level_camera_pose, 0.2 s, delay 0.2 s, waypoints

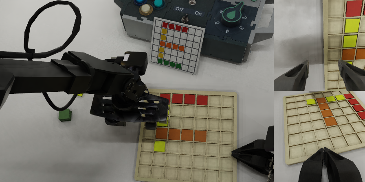R 110 711 183, -79 54 29, 35 1 94, 0. L -100 681 251, 0 100 1, 98 0 -18, 47. Camera 729, -13 89 43, 99 14 0
R527678296421554529535501594000 L475670313500600501598500482047

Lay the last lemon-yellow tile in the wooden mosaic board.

R528678296422556529535502594000 L460670323500600500598500479048
